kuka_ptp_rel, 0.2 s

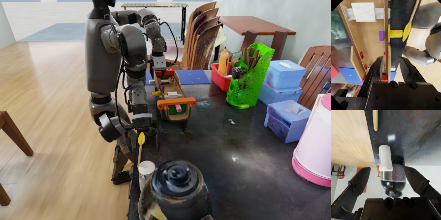R joints -24 -105 95 -31 20 64 -1, -2 -447 91, -15 -69 -71, 97 -23 2, 74. L joints -115 2 -90 11 -78 76 -24, 184 -69 142, -1 4 -100, -97 24 2, 34. Camera -124 -886 519, 33 78 -54, 92 -39 0

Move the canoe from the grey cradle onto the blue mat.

R: GRIP(74.1)
L: PTP_REL {A1 0.14, A2 -0.16, A3 -0.34, A4 0.28, A5 0.28, A6 -0.31, A7 -0.02}
L: GRIP(34.5)
